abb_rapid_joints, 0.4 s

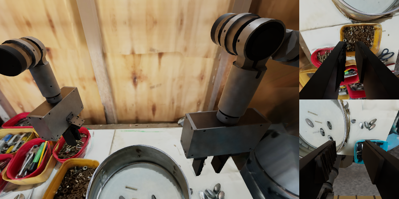R joints 43 61 14 -95 108 103 90, 449 -136 300, 1 1 -100, 12 -99 -1, 41. L joints -36 44 -16 -101 -104 105 14, 570 260 260, 1 0 -100, -99 13 -1, 15. Base. Camera 253 2 638, 82 1 -57, 0 -100 -1
T_ROB_R: MoveAbsJ [43.3,61.4,13.9,-95.4,108.3,102.6,89.5], vmax, fine, tool0;
T_ROB_R: g_MoveTo 40.7;
T_ROB_L: MoveAbsJ [-35.7,44.4,-16.2,-100.9,-103.8,104.8,13.6], vmax, fine, tool0;
T_ROB_L: g_MoveTo 15.2;
Set_base [0.0,0.0,0.0];

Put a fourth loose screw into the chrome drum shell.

T_ROB_L: MoveAbsJ [-39.7,40.2,-17.3,-88.6,-103.7,112.3,36.1], vmax, fine, tool0;
T_ROB_L: g_MoveTo 14.9;
